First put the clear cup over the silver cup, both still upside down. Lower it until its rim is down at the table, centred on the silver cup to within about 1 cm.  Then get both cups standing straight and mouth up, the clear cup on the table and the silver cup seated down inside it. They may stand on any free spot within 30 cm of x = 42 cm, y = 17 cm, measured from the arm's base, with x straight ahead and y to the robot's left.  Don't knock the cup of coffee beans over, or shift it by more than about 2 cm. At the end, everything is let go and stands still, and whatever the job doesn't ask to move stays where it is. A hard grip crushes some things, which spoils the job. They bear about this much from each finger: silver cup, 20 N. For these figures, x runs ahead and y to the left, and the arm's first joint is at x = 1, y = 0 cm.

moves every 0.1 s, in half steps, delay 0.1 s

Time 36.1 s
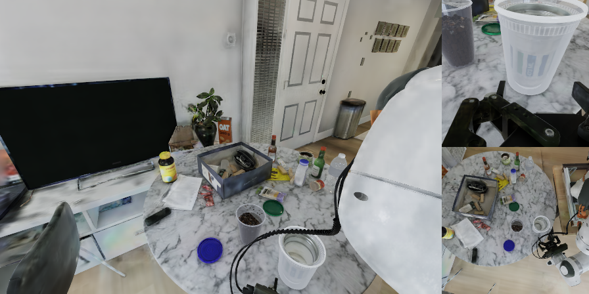C526 R545630314539538584591500458089e576509299

R497504500
R496504499
R496506499
R497508497
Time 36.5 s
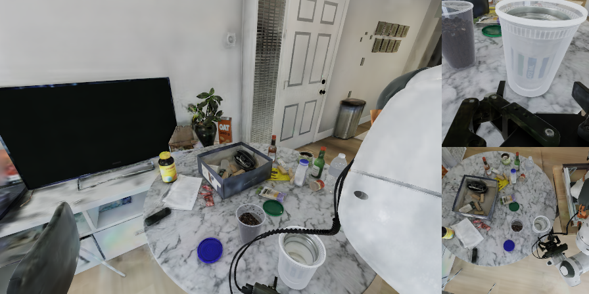C526 R545629314540537584590500457089e576509299

R499508499
R500506497
hold
hold
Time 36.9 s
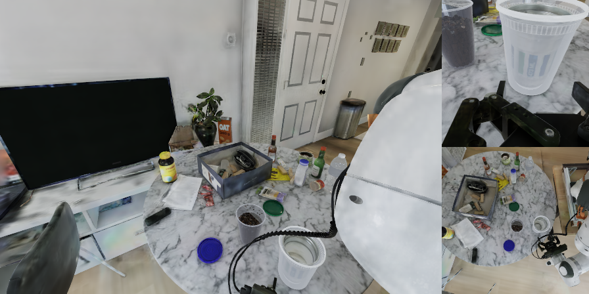C526 R544630314540537584590500457089e575510299

hold
hold
hold
hold
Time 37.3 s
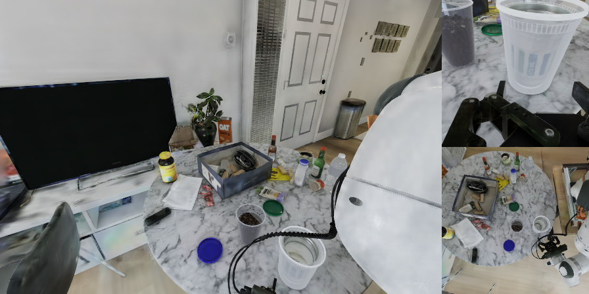C526 R544630314540537584590500457089e575511298

hold
hold
hold
hold
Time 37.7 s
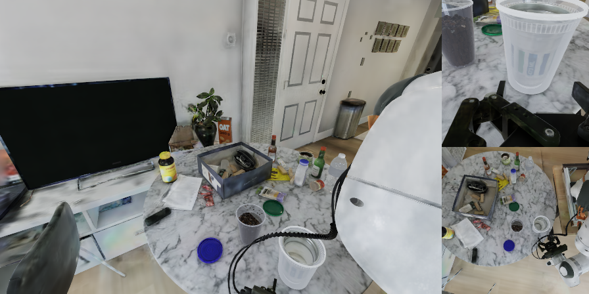C526 R544630313540537584590500457089e575511298

hold
hold
hold
hold
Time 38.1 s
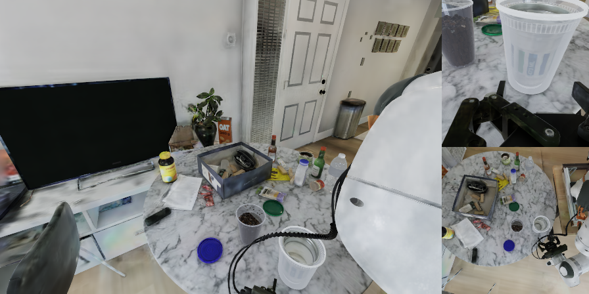C526 R544630313540537584590500457089e575511298

done
